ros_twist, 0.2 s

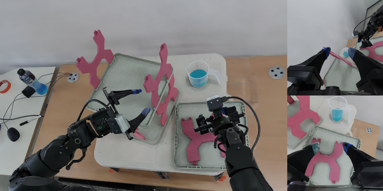R 380 -192 125, 69 29 -66, 39 -92 0, 66. L 304 -11 373, 60 -79 -11, -59 -35 -73, 52. Camera -3 -203 993, 44 27 -86, 14 -96 -23

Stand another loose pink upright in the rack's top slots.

right_twist: {linear: {x: 0.011, y: -0.044, z: -0.049}, angular: {x: -0.09, y: 0.20, z: -0.25}}
right_gripper: {position: 0.066}
left_twist: {linear: {x: -0.020, y: -0.063, z: 0.054}, angular: {x: 0.52, y: -0.17, z: -0.30}}
left_gripper: {position: 0.060}
